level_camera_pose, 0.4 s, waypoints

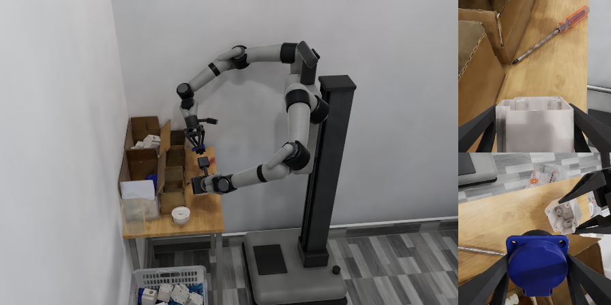R -130 1058 1590, 28 81 -52, -16 -49 -86, 49. L -112 1151 1454, -27 56 78, 95 2 32, 64. Camera 1247, 0 56 83, 100 0 0
R468764647528581448484451414049 L472788613473556578595502532064

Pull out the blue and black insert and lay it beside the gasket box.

R467764649527582449482452414007 L473788609476568569595503530024
